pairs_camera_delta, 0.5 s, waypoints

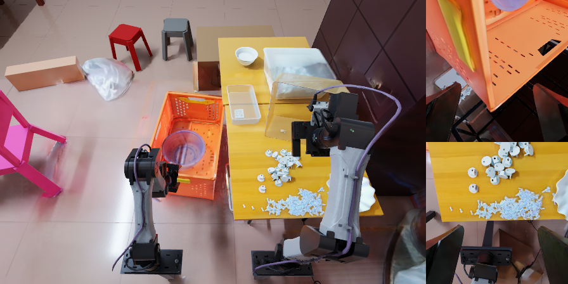R 296 30 750, -1 5 100, 100 0 1, 87. L -176 164 1208, 9 -15 98, 13 -98 -16, 86. Camera 1449, 2 -55 -84

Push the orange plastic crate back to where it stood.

R: position x=+0 y=+0 z=+0 | L: position x=-5 y=-1 z=-45 rotation rx=-1.6 ry=-0.2 rz=-0.3 grip=+1
